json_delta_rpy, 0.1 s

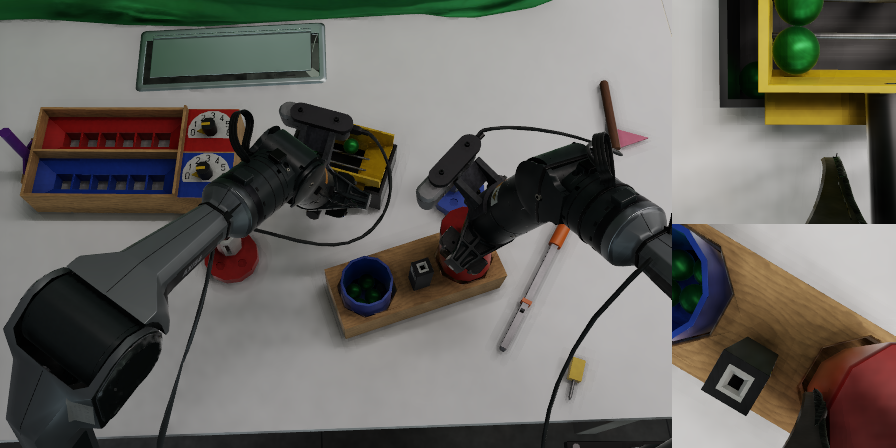R 285 -130 113, 16 22 -96, 73 -69 -4, 64. L 368 48 76, 31 -12 -94, -35 -94 0, 43. Camera -13 15 858, 39 2 -92, -4 -100 -4

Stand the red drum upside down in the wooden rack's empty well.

{"right": {"position": {"x": -1.6, "y": -0.7, "z": -3.3}, "rotation": {"roll": 1.0, "pitch": -1.7, "yaw": -0.2}, "grip": 0.52}, "left": {"grip": 0.42}}
